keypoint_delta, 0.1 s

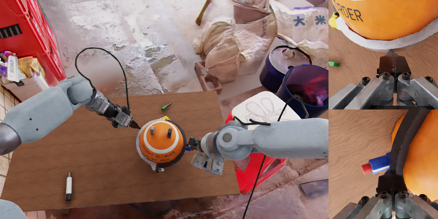R 93 840 316, -35 88 31, -90 -41 16, 0. L -104 833 390, 64 76 -11, -51 32 -80, 0. Camera 1381, 0 87 50, 100 0 0

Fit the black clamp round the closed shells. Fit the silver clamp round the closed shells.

R508496498498500501498499500 L492500506501500499501500499
